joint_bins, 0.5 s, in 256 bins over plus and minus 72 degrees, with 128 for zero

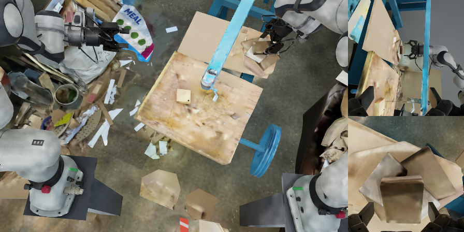R joints 10 39 -3 -101 33 136 67, 644 -318 28, -4 34 -94, -99 -11 0, 88. L joints 7 26 -2 -128 -87 101 63, 531 262 158, 14 -97 -18, 3 -18 98, 88. Camera -157 29 1057, 38 3 -92, 8 -100 1

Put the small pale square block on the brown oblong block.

129 108 128 121 115 116 120 255 128 128 128 128 128 128 128 254
